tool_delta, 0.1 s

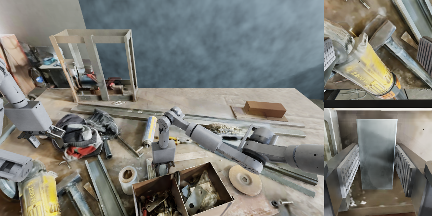R 6 710 396, -1 100 0, 99 1 17, 38. L -428 484 369, -1 100 -1, 100 1 1, 81. Base. Camera 725, 0 63 78, 100 0 0

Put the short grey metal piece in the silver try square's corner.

R499500500500500500513 L500500500 B500500500
